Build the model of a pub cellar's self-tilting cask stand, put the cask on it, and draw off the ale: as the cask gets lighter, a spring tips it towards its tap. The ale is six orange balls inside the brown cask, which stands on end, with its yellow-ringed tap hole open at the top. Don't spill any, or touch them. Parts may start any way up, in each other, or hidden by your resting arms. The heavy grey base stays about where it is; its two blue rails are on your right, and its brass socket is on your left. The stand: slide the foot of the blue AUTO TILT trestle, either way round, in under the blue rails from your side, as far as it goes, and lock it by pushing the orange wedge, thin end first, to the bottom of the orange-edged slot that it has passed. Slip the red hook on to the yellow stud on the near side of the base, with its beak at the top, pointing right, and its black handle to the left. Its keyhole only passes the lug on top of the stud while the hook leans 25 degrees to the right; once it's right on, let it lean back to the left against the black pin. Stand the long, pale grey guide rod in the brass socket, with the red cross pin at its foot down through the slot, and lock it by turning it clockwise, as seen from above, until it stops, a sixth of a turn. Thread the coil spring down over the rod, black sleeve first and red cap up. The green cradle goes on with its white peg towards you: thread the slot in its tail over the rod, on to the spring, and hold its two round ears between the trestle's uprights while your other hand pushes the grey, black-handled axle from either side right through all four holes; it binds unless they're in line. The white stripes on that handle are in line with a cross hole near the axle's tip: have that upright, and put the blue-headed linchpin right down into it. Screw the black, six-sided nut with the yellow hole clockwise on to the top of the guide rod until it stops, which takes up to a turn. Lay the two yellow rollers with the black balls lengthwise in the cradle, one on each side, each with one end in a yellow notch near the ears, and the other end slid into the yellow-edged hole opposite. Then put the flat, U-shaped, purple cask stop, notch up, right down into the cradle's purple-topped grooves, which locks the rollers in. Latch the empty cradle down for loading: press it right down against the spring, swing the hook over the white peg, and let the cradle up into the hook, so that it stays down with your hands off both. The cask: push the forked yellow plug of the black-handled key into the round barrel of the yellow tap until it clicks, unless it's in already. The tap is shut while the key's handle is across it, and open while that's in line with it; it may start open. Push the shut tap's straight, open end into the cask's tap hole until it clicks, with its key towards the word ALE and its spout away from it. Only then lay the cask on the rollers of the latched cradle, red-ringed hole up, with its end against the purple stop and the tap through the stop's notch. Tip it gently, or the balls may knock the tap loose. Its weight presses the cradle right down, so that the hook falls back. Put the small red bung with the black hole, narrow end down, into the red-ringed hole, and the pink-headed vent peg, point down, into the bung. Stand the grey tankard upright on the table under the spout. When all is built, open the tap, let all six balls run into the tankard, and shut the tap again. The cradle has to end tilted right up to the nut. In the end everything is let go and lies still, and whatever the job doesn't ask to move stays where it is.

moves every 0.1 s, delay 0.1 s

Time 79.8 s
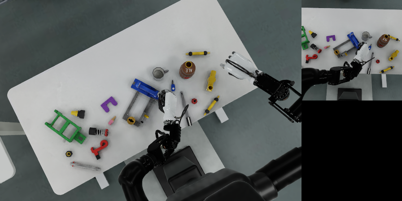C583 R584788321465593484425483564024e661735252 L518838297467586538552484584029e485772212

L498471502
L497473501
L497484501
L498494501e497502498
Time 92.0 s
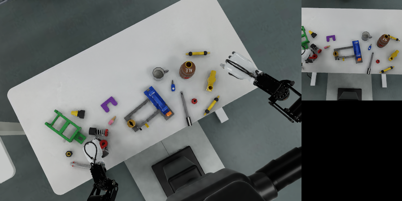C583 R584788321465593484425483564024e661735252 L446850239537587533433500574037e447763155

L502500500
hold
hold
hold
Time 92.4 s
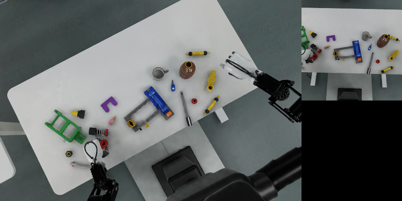C583 R584788321465593484425483564024e661735252 L446850239537587533433500574037e446763155

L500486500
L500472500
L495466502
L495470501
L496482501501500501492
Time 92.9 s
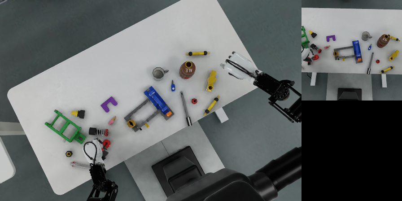C583 R584788321465593484425483564025e661735252 L447840238538587532434501575000e445758153

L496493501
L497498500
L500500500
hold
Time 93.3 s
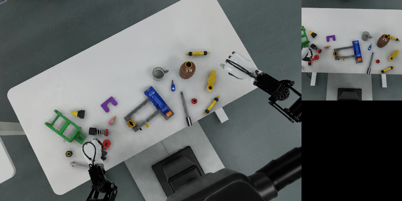C583 R584788321465593484425483564025e661735252 L447838239538587533434501575000e445756152

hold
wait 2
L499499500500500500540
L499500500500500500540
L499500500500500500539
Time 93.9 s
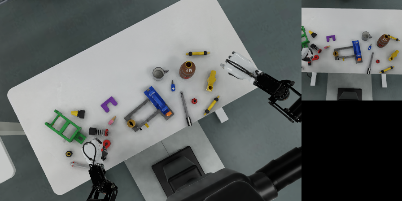C583 R584788321465593484425483564025e661735252 L447838239538587533434500575022e445756152

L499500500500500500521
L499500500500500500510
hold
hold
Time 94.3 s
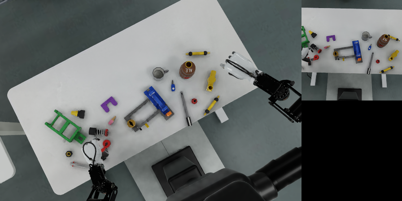C583 R584788321465593484425483564025e661735252 L447838239538587533434500575049e445756152

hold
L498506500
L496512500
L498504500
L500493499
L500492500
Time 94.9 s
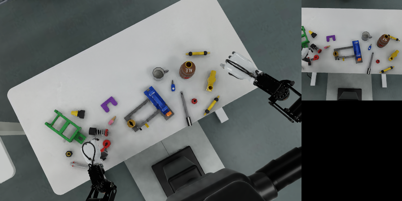C583 R584788321465593484425483564025e661735252 L446840238538587532434501575049e445757153

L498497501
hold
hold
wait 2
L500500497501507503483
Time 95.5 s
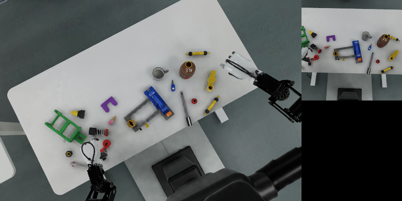C583 R584788321465593484425483564025e661735252 L446839238538587533434501575049e445756152

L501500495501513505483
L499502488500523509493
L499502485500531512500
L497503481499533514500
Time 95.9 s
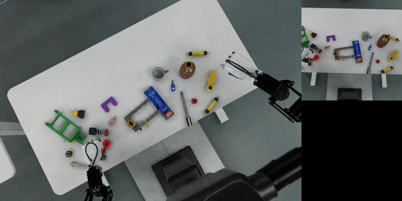C583 R584788321465593484425483564025e661735252 L447838237537590524458493590038e445754150

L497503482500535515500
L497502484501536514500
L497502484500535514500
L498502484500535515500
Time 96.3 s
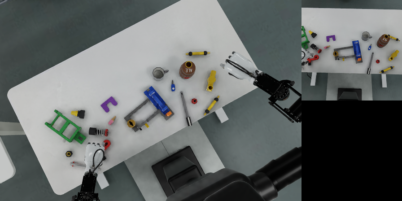C583 R584788321465593484425483564025e661735252 L447839230525596508512489599038e445750147

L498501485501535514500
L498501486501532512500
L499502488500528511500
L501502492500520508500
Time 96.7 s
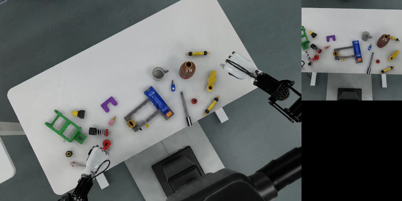C583 R584788321465593484425483564025e661735252 L447840223507600501559495580038e445749148

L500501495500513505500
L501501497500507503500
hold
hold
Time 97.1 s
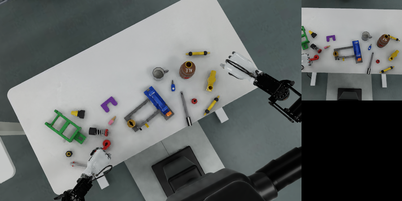C583 R584788321465593484425483564025e661735252 L447840222500600500572500569038e445749149

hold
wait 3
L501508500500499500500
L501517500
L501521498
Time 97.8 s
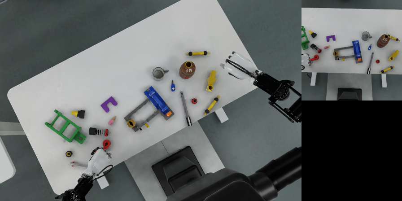C583 R584788321465593484425483564025e661735252 L447842222500600501572500570038e445750150

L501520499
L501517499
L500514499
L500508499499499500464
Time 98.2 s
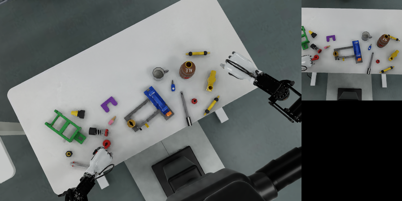C583 R584788321465593484425483564025e661735252 L447849222500600500572500570038e445754152

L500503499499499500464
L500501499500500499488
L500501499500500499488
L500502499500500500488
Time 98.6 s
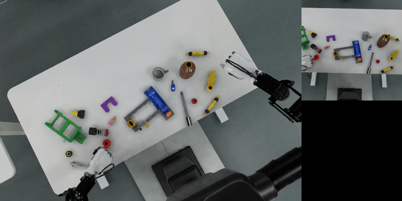C583 R584788321465593484425483564025e661735252 L447850222501600500571499570016e445755153

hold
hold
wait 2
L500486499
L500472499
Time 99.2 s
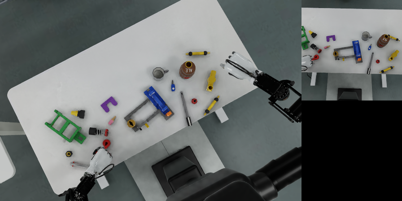C583 R584788321465593484425483564025e661735252 L448850221501600500572499570016e445755153

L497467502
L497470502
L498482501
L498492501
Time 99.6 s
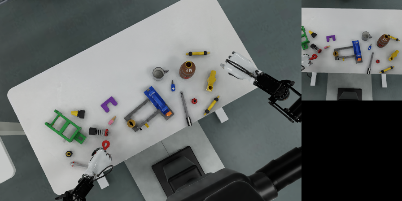C583 R584788321465593484425483564025e661735252 L448839221501600500572500570016e445748149

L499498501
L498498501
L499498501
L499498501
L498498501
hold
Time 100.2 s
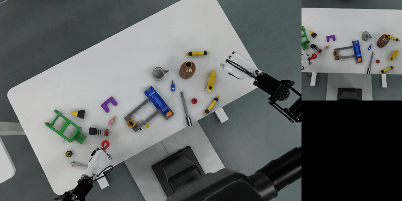C583 R584788321465593484425483564025e661735252 L448838221501600500572500570016e445747148

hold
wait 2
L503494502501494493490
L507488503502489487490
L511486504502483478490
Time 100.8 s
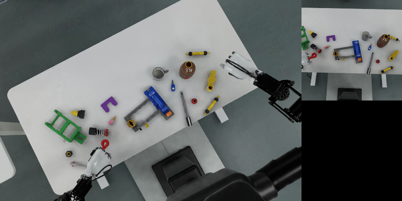C583 R584788321465593484425483564025e661735252 L448836223508600502567493574016e445747148

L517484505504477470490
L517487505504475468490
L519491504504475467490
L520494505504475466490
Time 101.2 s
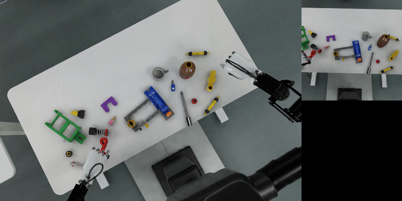C583 R584788321465593484425483564025e661735252 L454829226546587519528466590016e446749145

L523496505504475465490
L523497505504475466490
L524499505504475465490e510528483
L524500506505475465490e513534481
